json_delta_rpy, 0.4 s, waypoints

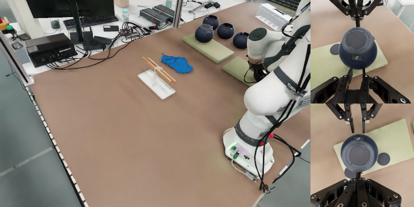R 149 -28 152, 0 0 -100, 96 -28 0, 0. L 188 110 110, -15 -57 -81, -97 26 0, 30. Camera -35 1135 764, 46 -46 -76, -63 -77 9

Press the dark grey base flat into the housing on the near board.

{"left": {"position": {"x": 1.3, "y": -4.6, "z": 6.6}, "rotation": {"roll": 0.0, "pitch": -0.1, "yaw": -1.5}}}
